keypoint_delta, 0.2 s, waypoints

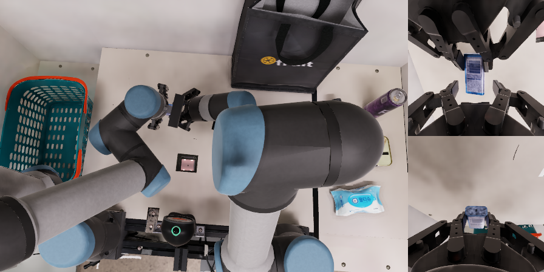R -91 937 295, -67 72 18, -24 1 -97, 37. L -136 932 301, 2 97 25, -24 25 -94, 65. Camera 1019, 0 98 22, 100 0 0

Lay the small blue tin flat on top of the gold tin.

R587487493500506473515505545 L492472494501501501500501501
